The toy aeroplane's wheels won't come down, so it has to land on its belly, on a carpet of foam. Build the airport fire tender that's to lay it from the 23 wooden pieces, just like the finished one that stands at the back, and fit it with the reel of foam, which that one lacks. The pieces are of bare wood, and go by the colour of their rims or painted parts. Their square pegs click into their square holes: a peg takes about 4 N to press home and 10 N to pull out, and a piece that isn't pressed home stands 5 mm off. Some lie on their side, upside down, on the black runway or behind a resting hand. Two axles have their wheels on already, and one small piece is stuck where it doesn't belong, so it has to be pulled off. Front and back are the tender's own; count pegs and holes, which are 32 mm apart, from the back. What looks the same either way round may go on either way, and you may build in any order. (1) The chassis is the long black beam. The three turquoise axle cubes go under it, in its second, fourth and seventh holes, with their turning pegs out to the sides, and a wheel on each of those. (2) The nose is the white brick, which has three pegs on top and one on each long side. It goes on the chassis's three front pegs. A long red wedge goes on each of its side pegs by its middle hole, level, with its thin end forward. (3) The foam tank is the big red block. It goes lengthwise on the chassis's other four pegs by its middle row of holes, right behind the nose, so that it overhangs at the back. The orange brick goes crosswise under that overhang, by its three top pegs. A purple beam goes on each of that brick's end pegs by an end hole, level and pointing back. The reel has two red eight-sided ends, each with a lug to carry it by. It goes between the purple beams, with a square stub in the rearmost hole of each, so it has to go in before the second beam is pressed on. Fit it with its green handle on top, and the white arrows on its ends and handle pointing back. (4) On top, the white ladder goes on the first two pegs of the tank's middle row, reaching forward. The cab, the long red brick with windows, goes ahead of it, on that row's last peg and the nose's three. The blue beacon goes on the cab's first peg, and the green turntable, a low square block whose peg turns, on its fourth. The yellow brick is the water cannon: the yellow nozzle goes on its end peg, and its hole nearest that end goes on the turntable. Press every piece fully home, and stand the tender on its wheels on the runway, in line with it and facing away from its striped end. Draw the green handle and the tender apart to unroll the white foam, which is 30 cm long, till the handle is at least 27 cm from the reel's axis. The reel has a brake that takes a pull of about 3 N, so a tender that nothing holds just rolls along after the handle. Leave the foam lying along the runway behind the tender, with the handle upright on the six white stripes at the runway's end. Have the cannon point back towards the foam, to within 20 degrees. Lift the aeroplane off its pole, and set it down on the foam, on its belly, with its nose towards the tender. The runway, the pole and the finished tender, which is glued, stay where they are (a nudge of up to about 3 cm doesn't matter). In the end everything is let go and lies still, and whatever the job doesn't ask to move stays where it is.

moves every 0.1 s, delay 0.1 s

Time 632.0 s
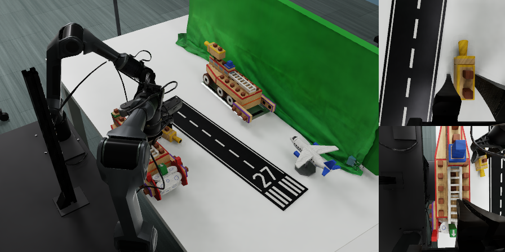C542 R467712464491598520582496558005 L474746511525594479435500424052

R493507498498499502497
R494506498498499502497
R494506497498499502497
R494506497498499502497
R495506497498499502497
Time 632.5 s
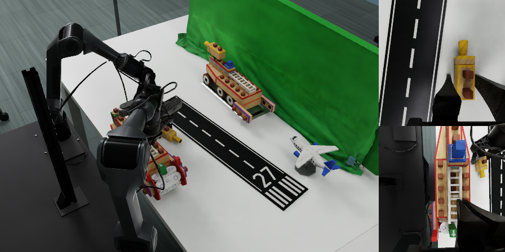C542 R466712464490597521582496558005 L474746511525594479435500424052

R495505497497498502497
R496505497497498501497
R497504497498498501497
R498503497
R498503497
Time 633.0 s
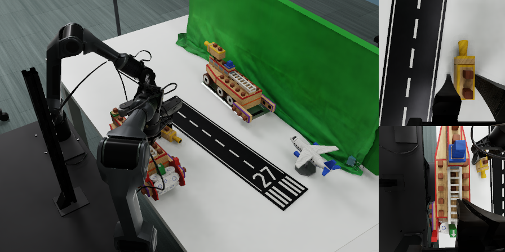C542 R465713464489597521582497557005 L474746511525594479435500424052

R499503497
R500503497
R500503497
R500502497
R500501498
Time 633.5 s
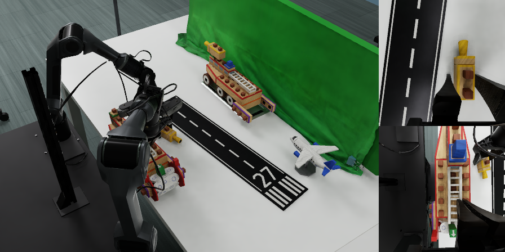C542 R465714464488597519581498559005 L474746511525594479435500424052

hold
hold
R504498500500502500497
R507497499500503501497
R508496500500503501497
R504498502501503501497
